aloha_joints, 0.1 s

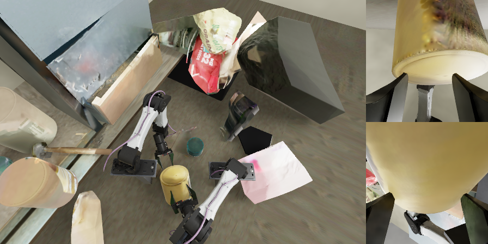R joints 142 172 79 -36 52 -44, -70 16 193, 79 38 -47, -43 90 0, 87. L joints -19 172 68 -30 31 -28, 71 99 166, -73 -29 -62, 37 -93 -1, 57. Camera -189 -18 1234, 46 3 -89, 4 -100 -1
[-0.327, 3.004, 1.189, -0.531, 0.537, -0.495, 0.66, 2.475, 3.007, 1.377, -0.630, 0.911, -0.768, 1.00]

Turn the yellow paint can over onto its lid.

[-0.375, 2.981, 1.167, -0.635, 0.732, -0.470, 0.59, 2.430, 2.922, 1.315, -0.526, 0.862, -0.874, 1.00]
